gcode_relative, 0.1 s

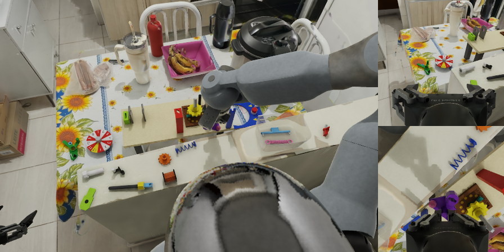R 466 -164 249, 29 -11 -95, 68 73 13, 13. L 293 468 295, 73 -30 -61, -37 -93 2, 102. Camera 4 48 1019, 51 -13 -85, -25 -97 0

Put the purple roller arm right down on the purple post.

T1 G91 G1 X5.5 Y-5.1 Z1.2 A-0.2 B1.1 C-4.9 S0.0
